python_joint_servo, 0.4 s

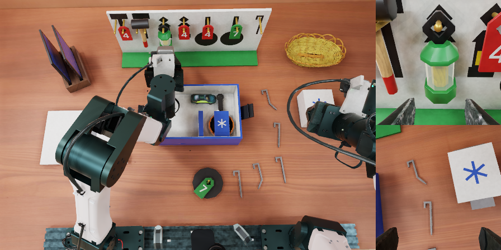R joints -12 61 51 -46 -8 4, 276 -284 189, 56 3 -83, -18 -97 -16, 70. L joints -26 123 49 65 -26 -3, 493 94 113, 99 1 -14, 1 -100 -2, 44. Camera 56 26 795, 32 1 -95, -1 -100 -1
right.servo_j([-0.204, 1.068, 0.891, -0.810, -0.140, 0.067])
right.gripper.move(0.070)
left.servo_j([-0.461, 2.151, 0.858, 1.132, -0.452, -0.047])
left.gripper.move(0.044)

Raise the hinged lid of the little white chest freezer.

right.servo_j([-0.413, 0.985, 0.624, -0.550, -0.364, 0.443])
right.gripper.move(0.057)
left.servo_j([-0.358, 1.549, 0.624, 0.483, -0.362, -0.122])
left.gripper.move(0.043)
